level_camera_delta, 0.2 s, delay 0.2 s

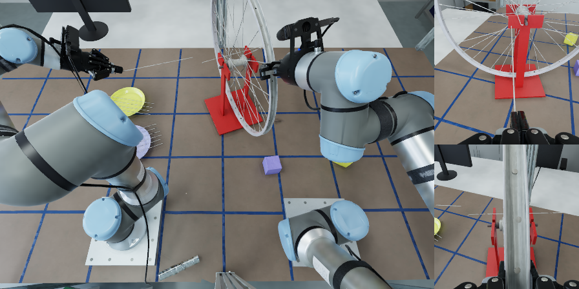R 142 451 472, -26 64 72, 94 0 34, 24. L -343 583 594, 79 56 24, 29 0 -96, 4. Camera 942, 0 89 46, 100 0 0

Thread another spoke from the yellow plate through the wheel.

R500500500500500500476 L538498468500493498496
